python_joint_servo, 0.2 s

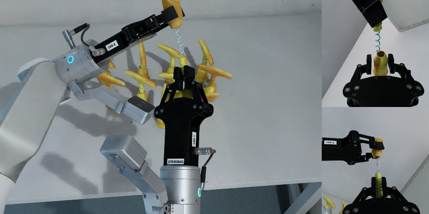R joints 30 13 -54 -113 -12 52 -44, 513 -40 365, 94 -5 33, -25 -76 61, 10. L joints -63 14 46 -46 81 -34 59, 586 -20 413, 12 -83 54, 68 -32 -66, 29. Camera 149 1 870, 52 -1 -85, -1 -100 1
right.servo_j([0.531, 0.234, -0.945, -1.975, -0.216, 0.901, -0.766])
right.gripper.move(0.010)
left.servo_j([-1.092, 0.243, 0.801, -0.804, 1.420, -0.599, 1.023])
left.gripper.move(0.029)

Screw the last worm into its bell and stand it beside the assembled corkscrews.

right.servo_j([0.547, 0.226, -0.940, -1.962, -0.212, 0.905, -0.758])
right.gripper.move(0.000)
left.gripper.move(0.000)
